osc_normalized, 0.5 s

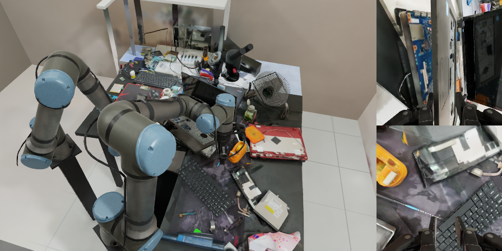R 509 -372 112, -14 -21 -97, -66 -71 25, 30. L 469 -81 102, 82 2 -57, 57 1 82, 34. Camera -89 -786 1112, 46 50 -73, 73 -68 0

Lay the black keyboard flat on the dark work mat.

[0.085, 0.031, 0.086, 0.102, -0.380, 0.710, 0.31, -0.075, -0.003, -0.358, -0.004, -0.005, -0.005, 0.17]
